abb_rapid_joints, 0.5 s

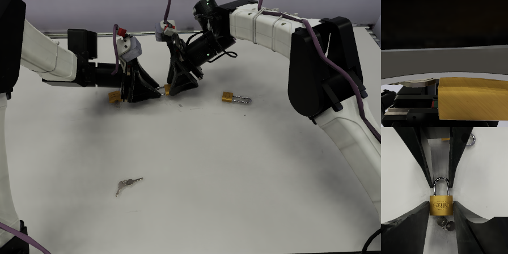R joints 28 157 143 -49 -53 -57, 464 72 33, -13 83 -54, 99 15 -1, 36. L joints -6 128 73 12 68 42, 456 114 28, 18 -95 -26, 98 18 3, 27. Camera -106 24 535, 65 0 -76, -2 -100 -2
T_ROB_R: MoveAbsJ [28.2,157.4,142.5,-49.2,-52.6,-57.2], vmax, fine, tool0;
T_ROB_R: g_MoveTo 36.0;
T_ROB_L: MoveAbsJ [-5.7,128.2,72.6,12.2,68.0,42.5], vmax, fine, tool0;
T_ROB_L: g_MoveTo 27.5;

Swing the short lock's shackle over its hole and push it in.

T_ROB_R: MoveAbsJ [29.3,159.8,145.0,-48.5,-51.5,-56.6], vmax, fine, tool0;
T_ROB_R: g_MoveTo 11.6;
T_ROB_L: MoveAbsJ [-7.2,130.7,73.6,15.4,67.4,39.5], vmax, fine, tool0;
T_ROB_L: g_MoveTo 0.0;
